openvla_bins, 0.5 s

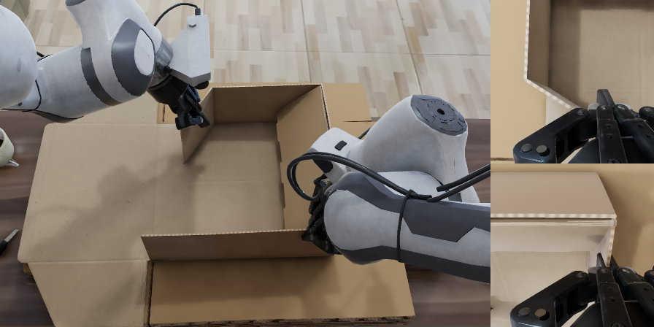R 109 121 815, -32 52 79, 3 84 -54, 3. L -82 -81 938, 41 47 78, 7 84 -54, 0. Camera 899, 5 -55 -84

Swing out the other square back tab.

127 128 127 128 128 128 1 94 100 144 129 132 125 0
